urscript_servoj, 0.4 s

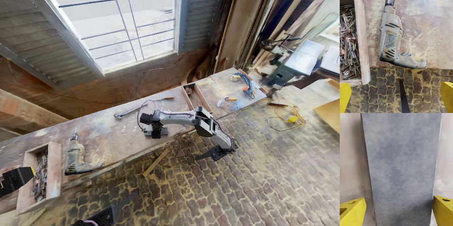R joints 49 137 113 -57 -2 -19, 321 -52 23, 6 14 -99, 92 -38 0, 70. L joints 13 77 98 -84 6 12, 272 475 314, 46 -1 -89, -1 -100 0, 94. Camera 62 -41 724, 45 -22 -87, -44 -90 0
servoj([0.8573, 2.3969, 1.9758, -1.0017, -0.0416, -0.3239]) # right
rq_move(65) # right
servoj([0.2255, 1.3485, 1.7089, -1.4705, 0.1083, 0.2111]) # left
rq_move(0) # left

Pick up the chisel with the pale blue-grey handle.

servoj([0.8517, 2.3742, 2.0317, -1.0896, -0.0419, -0.3188]) # right
rq_move(61) # right
